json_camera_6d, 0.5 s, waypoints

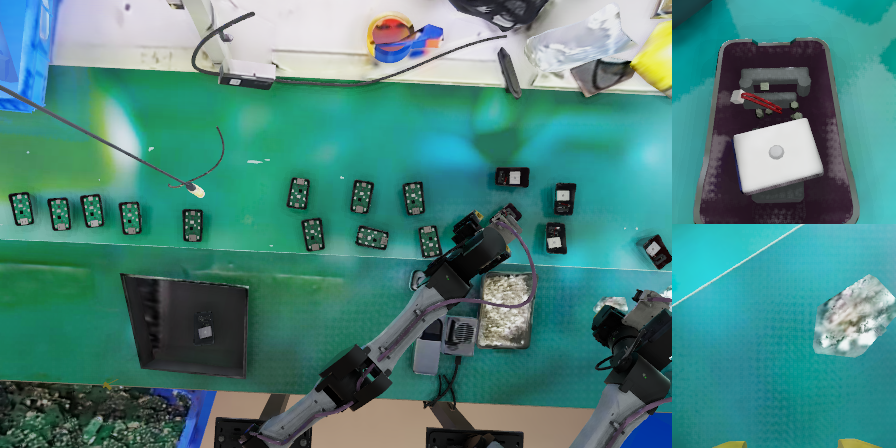R 540 184 1305, 21 -29 94, 84 54 -2, 26. L 328 17 1441, 52 -39 76, 65 76 -5, 65. Camera 1489, 1 -7 -100
{"right": {"position": [0.540, 0.184, 1.305], "rotation": [0.498, -0.793, -0.351, 0.842, 0.539, -0.021], "gripper": 0.026}, "left": {"position": [0.328, 0.017, 1.441], "rotation": [0.555, -0.515, -0.653, 0.647, 0.761, -0.050], "gripper": 0.065}}

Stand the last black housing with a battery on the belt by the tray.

{"right": {"position": [0.540, 0.184, 1.305], "rotation": [0.498, -0.792, -0.352, 0.842, 0.539, -0.021], "gripper": 0.026}, "left": {"position": [0.276, 0.057, 1.340], "rotation": [0.529, -0.491, -0.692, 0.647, 0.761, -0.046], "gripper": 0.066}}
